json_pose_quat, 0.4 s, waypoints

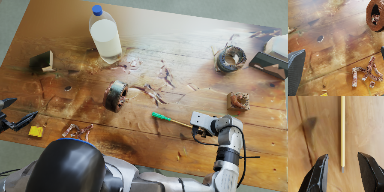R 224 -308 46, 5 36 -93, 98 -17 -2, 32. L 163 278 239, 74 -32 -59, -38 -92 2, 82. Camera 85 -111 797, 30 5 -95, 16 -99 0
{"right": {"position": [0.224, -0.308, 0.046], "rotation": [0.125, -0.754, -0.631, -0.135], "gripper": 0.032}, "left": {"position": [0.163, 0.278, 0.239], "rotation": [0.098, 0.877, -0.168, 0.440], "gripper": 0.082}}

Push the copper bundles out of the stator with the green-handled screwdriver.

{"right": {"position": [0.225, -0.302, 0.012], "rotation": [0.124, -0.751, -0.634, -0.133]}}
